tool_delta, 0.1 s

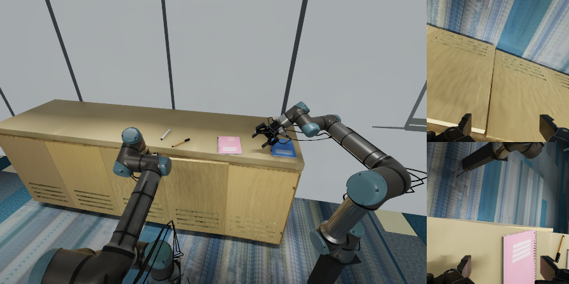R 258 635 1039, -71 70 2, -70 -71 1, 88. L -348 688 896, -6 86 51, -99 2 -16, 88. Camera 719, 0 52 85, 100 -1 0

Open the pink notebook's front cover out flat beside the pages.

R452532570500500499500
